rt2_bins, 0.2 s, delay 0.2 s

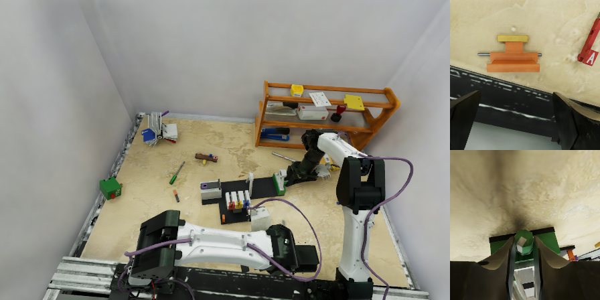R 392 -186 27, -22 20 -96, -96 -21 18, 21. L 82 -52 105, 44 8 -90, 30 -95 6, 88. Camera -83 53 819, 62 4 -79, 8 -100 2

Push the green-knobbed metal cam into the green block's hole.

0 128 128 128 128 128 128 242 128 128 127 128 128 128 0
